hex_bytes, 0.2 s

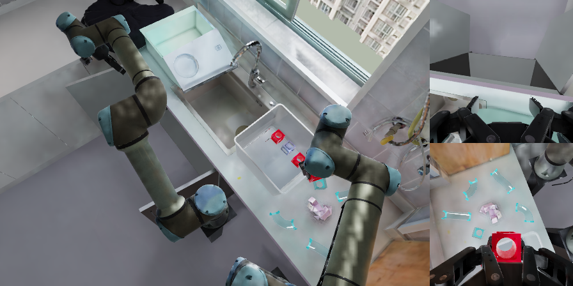R 356 936 318, 10 98 -19, -95 4 -30, 45. L -450 1030 874, 37 93 6, -63 20 75, 88. Camera 1928, 0 91 42, 100 0 0

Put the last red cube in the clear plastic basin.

3F77A19C882C7EA6B8F20800800800800800800000
